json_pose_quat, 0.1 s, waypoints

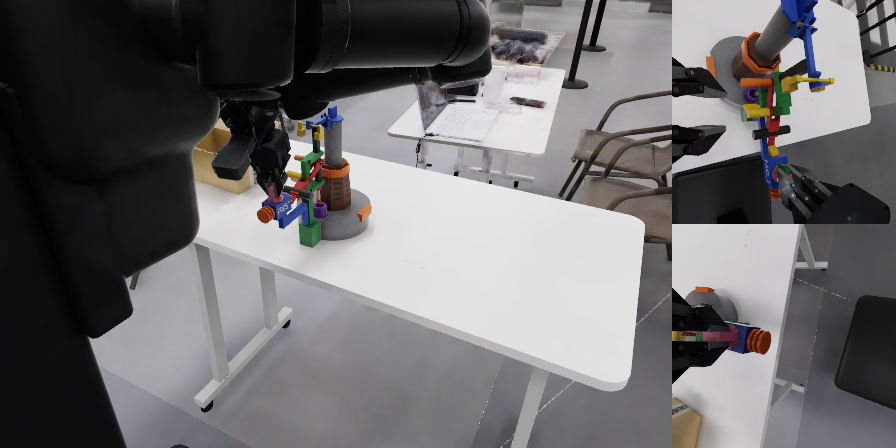R 294 26 190, 28 7 -96, -26 97 -1, 10. L 396 134 208, 6 -59 -80, -100 2 -9, 32. Camera -345 -555 631, 70 48 -52, 56 -83 -1
{"right": {"position": [0.294, 0.026, 0.190], "rotation": [0.145, -0.129, 0.981, 0.015], "gripper": 0.010}, "left": {"position": [0.396, 0.134, 0.208], "rotation": [0.191, 0.653, -0.690, 0.247], "gripper": 0.032}}

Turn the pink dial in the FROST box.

{"right": {"position": [0.295, 0.025, 0.189], "rotation": [0.145, -0.206, 0.967, 0.023], "gripper": 0.000}, "left": {"position": [0.397, 0.134, 0.209], "rotation": [0.190, 0.653, -0.690, 0.247]}}
